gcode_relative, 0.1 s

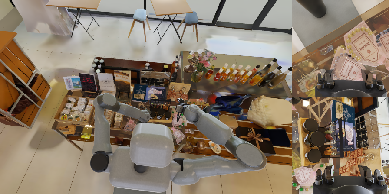R 502 -220 331, 61 17 -77, 79 -5 62, 63. L 395 22 13, 0 0 -100, 50 87 0, 68. Camera -127 -16 1395, 53 3 -85, 10 -99 3

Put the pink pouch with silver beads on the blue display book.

T1 G91 G1 X0.0 Y0.0 Z0.0 A0.0 B0.0 C0.0 S62.8
T2 G91 G1 X-1.9 Y-1.5 Z13.1 A0.0 B0.4 C0.1 S61.5
